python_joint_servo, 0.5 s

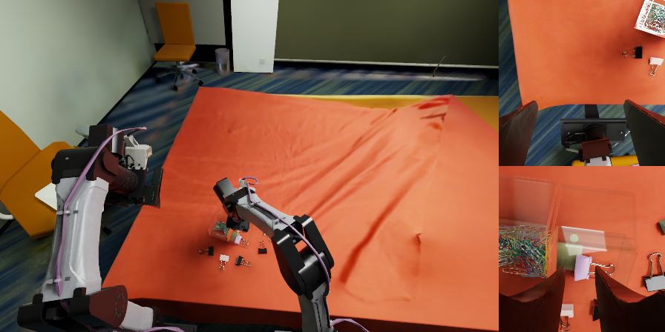R joints 39 114 88 -47 15 47, 341 17 58, 38 -4 -92, -17 -98 -3, 29. L joints 12 85 110 -88 6 10, 270 276 299, 46 -1 -89, 0 -100 1, 87. Camera -80 -40 823, 70 4 -72, 6 -100 1
right.servo_j([0.675, 1.992, 1.531, -0.821, 0.269, 0.818])
right.gripper.move(0.029)
left.servo_j([0.211, 1.483, 1.912, -1.533, 0.100, 0.179])
left.gripper.move(0.087)

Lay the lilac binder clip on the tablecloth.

right.servo_j([0.675, 2.010, 1.459, -0.749, 0.268, 0.828])
